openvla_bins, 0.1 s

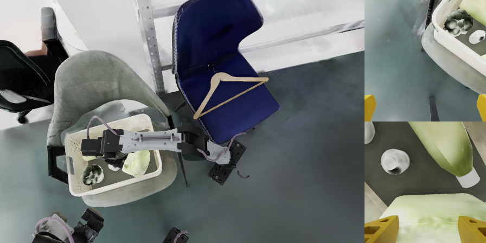R -241 128 922, -12 24 96, 32 -91 27, 53. L -308 320 681, -36 2 93, 60 -76 25, 94. Camera 1046, 0 -32 -95

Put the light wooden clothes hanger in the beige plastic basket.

146 112 123 130 134 136 148 128 128 128 128 128 128 255
